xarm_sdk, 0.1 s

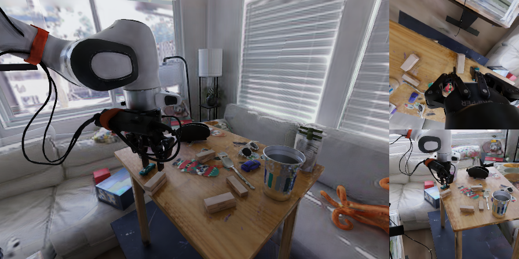R 409 5 76, 0 0 -100, -38 93 0, 47. Camera 203 -382 355, 64 67 -38, 71 -70 -3
arm.set_servo_cartesian([408.8, 4.7, 76.0, 179.9, 0.0, -157.8])
arm.set_gripper_position(453)

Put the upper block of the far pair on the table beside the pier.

arm.set_servo_cartesian([408.7, 5.1, 68.1, 180.0, 0.1, -158.2])
arm.set_gripper_position(451)
